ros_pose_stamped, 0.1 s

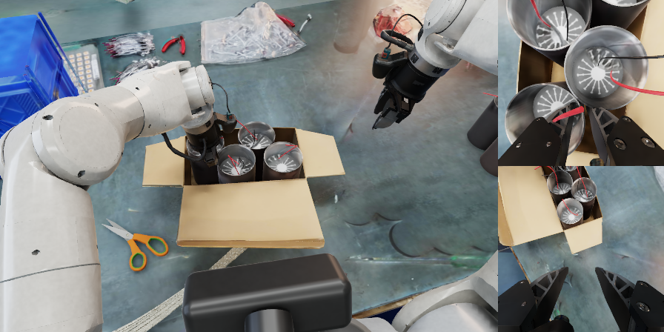R 461 -327 310, 9 24 -97, 92 -39 -1, 48. L 530 45 139, 3 -14 -99, -99 -12 -1, 18. Camera -4 21 849, 57 -8 -82, -14 -99 0
right_pose: {position: {x: 0.4610, y: -0.3269, z: 0.3101}, orientation: {x: -0.828, y: -0.547, z: -0.105, w: 0.073}}
right_gripper: {position: 0.0483}
left_pose: {position: {x: 0.5303, y: 0.0449, z: 0.1385}, orientation: {x: 0.746, y: -0.662, z: 0.055, w: 0.043}}
left_gripper: {position: 0.0175}

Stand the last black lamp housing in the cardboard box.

right_pose: {position: {x: 0.4609, y: -0.3269, z: 0.3099}, orientation: {x: -0.827, y: -0.547, z: -0.105, w: 0.072}}
right_gripper: {position: 0.0498}
left_pose: {position: {x: 0.5283, y: 0.0450, z: 0.1546}, orientation: {x: 0.746, y: -0.662, z: 0.053, w: 0.044}}
left_gripper: {position: 0.0219}
